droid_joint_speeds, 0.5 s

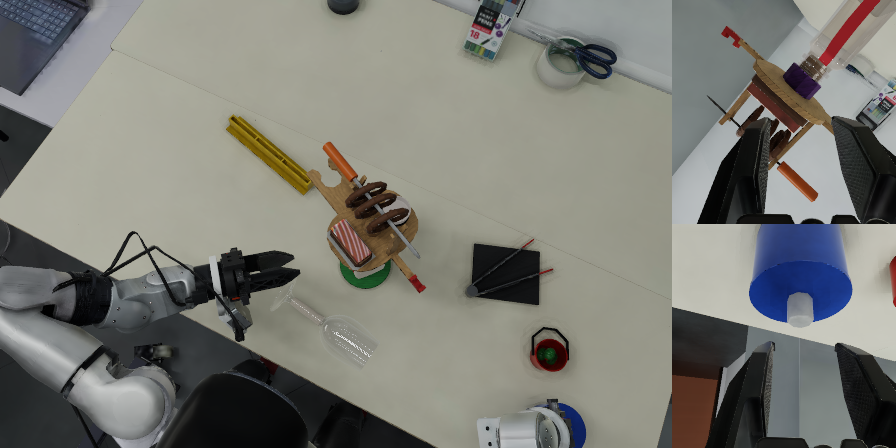R joints -83 -110 99 -31 -31 14 61, 224 -357 110, 29 -50 -82, 87 49 0, 35. L joints -104 101 -142 -46 67 32 21, 251 90 185, 65 -74 -15, 50 57 -65, 34. Camera 106 -58 940, 29 14 -95, 45 -89 0

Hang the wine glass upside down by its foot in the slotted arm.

[0.00, 0.00, 0.00, 0.00, 0.00, 0.00, 0.00, 0.56, 1.13, -0.55, 0.26, -0.24, -0.02, 0.90, -0.05, 0.58]
